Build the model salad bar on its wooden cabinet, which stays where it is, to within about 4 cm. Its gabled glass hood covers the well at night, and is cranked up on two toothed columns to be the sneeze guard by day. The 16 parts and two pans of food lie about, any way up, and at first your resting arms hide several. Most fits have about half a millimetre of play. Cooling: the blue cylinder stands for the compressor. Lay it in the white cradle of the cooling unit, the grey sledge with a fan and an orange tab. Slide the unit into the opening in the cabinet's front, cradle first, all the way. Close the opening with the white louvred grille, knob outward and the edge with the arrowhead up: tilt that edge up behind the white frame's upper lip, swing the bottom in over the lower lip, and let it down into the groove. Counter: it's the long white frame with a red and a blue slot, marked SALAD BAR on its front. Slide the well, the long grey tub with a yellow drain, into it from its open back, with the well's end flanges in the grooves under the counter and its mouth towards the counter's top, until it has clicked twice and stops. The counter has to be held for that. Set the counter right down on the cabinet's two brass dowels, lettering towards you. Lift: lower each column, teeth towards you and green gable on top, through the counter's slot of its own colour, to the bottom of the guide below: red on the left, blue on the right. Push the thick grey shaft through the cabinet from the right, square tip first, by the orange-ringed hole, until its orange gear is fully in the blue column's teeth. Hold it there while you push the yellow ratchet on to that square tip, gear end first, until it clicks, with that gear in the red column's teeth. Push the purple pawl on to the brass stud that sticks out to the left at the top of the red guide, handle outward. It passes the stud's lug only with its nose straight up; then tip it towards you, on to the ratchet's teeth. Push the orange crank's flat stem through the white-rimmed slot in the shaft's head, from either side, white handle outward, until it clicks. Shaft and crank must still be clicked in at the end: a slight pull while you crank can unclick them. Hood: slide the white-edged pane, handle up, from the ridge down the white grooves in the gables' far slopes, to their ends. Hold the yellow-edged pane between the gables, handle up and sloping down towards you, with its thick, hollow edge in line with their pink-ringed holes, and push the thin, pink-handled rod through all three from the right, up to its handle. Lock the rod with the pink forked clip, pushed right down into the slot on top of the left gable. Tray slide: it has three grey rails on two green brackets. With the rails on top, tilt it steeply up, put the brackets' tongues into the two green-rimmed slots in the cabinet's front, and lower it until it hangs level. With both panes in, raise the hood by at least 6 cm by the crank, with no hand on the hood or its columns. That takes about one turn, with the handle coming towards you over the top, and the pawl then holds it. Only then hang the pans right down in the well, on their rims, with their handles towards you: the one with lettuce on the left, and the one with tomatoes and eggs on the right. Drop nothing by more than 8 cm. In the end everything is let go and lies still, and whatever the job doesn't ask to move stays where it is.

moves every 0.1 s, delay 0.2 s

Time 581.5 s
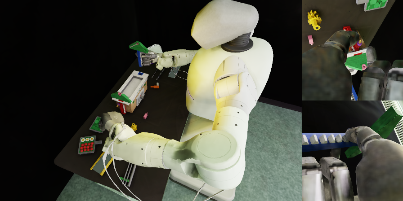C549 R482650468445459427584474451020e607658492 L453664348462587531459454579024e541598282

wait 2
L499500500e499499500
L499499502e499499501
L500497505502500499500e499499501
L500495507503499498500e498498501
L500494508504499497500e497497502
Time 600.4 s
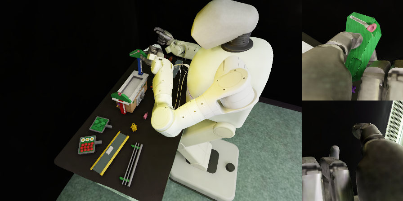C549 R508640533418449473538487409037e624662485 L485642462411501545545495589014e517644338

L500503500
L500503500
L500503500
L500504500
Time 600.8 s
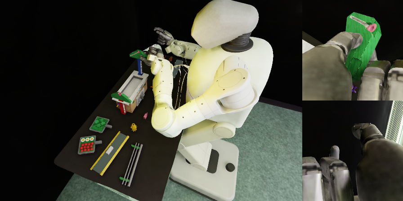C549 R508640533418449473538487409037e624662485 L485643462411501545545495589014e517644338

L500504500
L500503500
L500503500
L500504500
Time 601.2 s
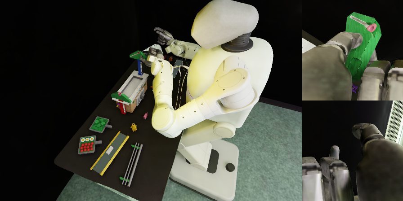C549 R508640533418449473538487409037e624662485 L485645462411501545545495589014e518645337

L501504500
L501504500
L500503500
L500503500
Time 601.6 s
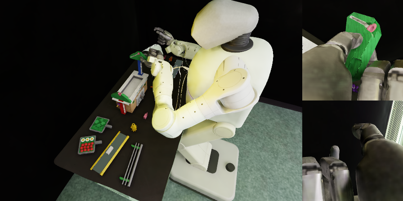C549 R508640533418449473538487409037e624662485 L485646462411501545545495589014e518645337

L500503500
L500504500
L500504500
L501503500
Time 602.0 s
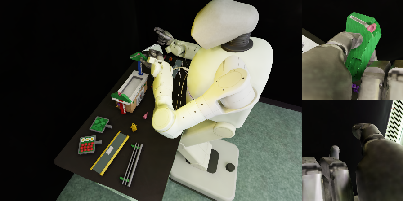C549 R508640533418449473538487409037e624662485 L485647462411501545545495589014e518645337

L501503500
L500504500
L500504500
L500504500
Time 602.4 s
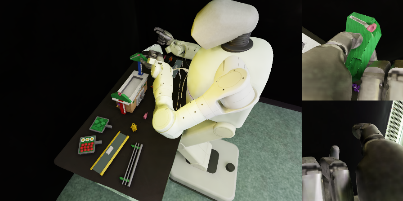C549 R508640533418449473538487409037e624662485 L485649462411501545545495589014e518646337

L500503500
hold
hold
hold
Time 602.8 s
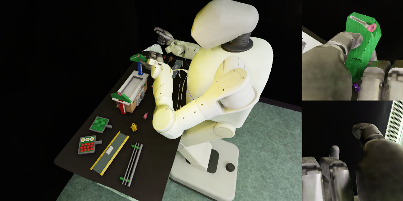C549 R508640533418449473538487409037e624662485 L485650462411501545545495589014e519646337

hold
L500506501
L500512501
L501514500
L501511500
L500511500
L500513500
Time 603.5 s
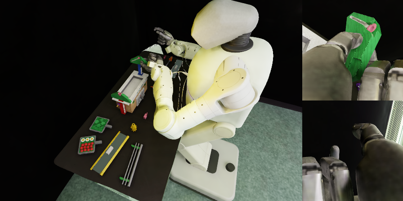C549 R508640533418449473538487409037e624662485 L485655462411501545545495589014e520647337

L501513500
L501511500
L500510500
L500509500
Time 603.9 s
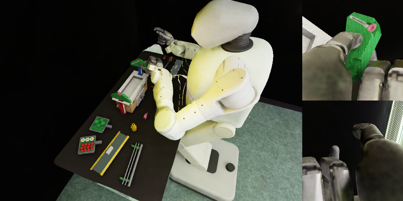C549 R508640533418449473538487409037e624662485 L485660462411501545545495589014e521649337

L500509500
L500508500
L500507500
L500506500
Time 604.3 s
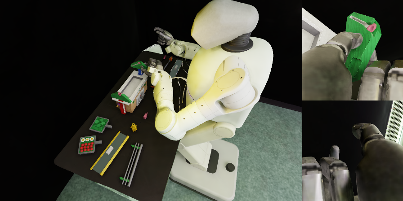C549 R508640533418449473538487409037e624662485 L485664462411501545545495589014e522650338

L500504500
L500504500
L500504500
L500504500
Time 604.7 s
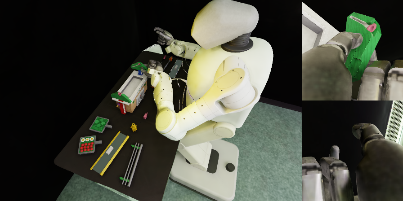C549 R508640533418449473538487409037e624662485 L485666462411501545545495589014e522650338

L500504500
L500504500
L500503500
L500503500
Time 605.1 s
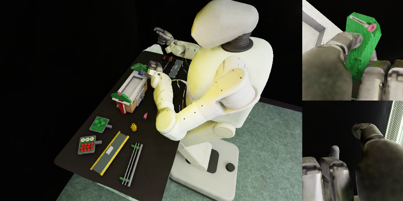C549 R508640533418449473538487409037e624662485 L485668462411501545545495589014e523651338

L500504500
L500504500
L500503500
L500503500
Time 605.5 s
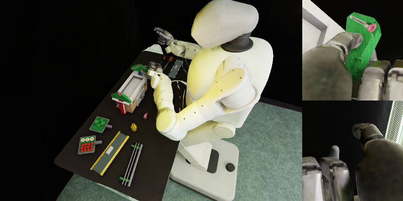C549 R508640533418449473538487409037e624662485 L485670462411501545545495589014e523651338

L500504500
L500504500
L500503500
hold
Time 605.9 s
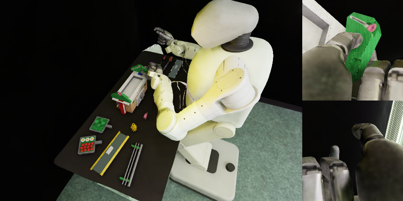C549 R508640533418449473538487409037e624662485 L485671462411500545545495589014e523652338

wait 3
L500501500
L500503500
L500504500
L500504500
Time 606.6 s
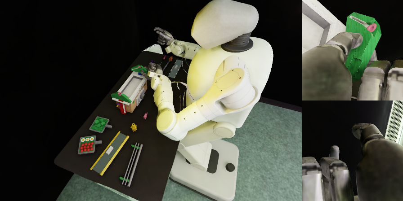C549 R508640533418449473538487409037e624662485 L485672462411500545545495589014e523652338

L500503500
L500503500
L500503500
L500504500
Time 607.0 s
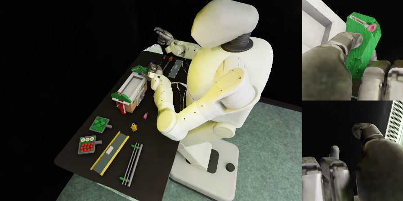C549 R508640533418449473538487409037e624662485 L485673462411500545545495589014e524652339

L500504500
L500503500
hold
hold
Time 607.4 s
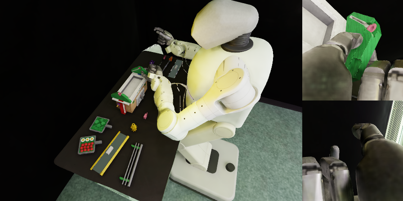C549 R508640533418449473538487409037e624662485 L485675462411500545545495589014e524652339

hold
hold
L500501500500500500514
L500501500500500500514
L500501500500500500511
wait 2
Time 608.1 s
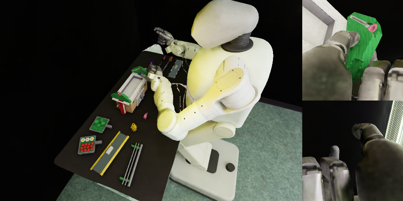C549 R508640533418449473538487409037e624662485 L485675462411500545545495589023e524653339

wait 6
L505499497
L510499494
L512500492
L512500492
